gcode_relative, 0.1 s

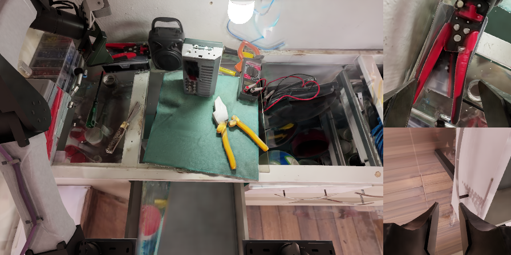R -164 -34 -58, 32 19 -93, 95 -3 32, 29. L 552 253 98, 38 -61 -69, -90 -41 -13, 87. Camera 77 -7 568, 41 1 -91, 1 -100 0

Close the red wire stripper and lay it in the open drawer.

T1 G91 G1 X0.0 Y0.0 Z0.0 A-0.1 B-0.1 C0.0 S28.2
